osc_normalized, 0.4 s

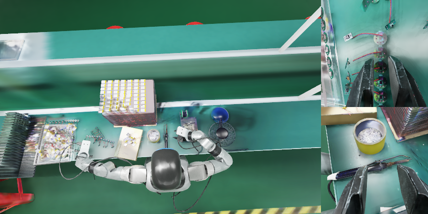R 214 -63 142, 24 75 -62, 95 -31 0, 33. L 171 539 20, 52 31 -80, -10 -90 -42, 14. Camera 17 19 1101, 37 0 -93, -4 -100 -2

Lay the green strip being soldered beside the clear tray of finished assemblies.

[0.000, 0.000, 0.000, 0.000, 0.000, 0.000, 0.23, -0.001, -0.004, 0.000, 0.000, 0.006, -0.002, 0.39]
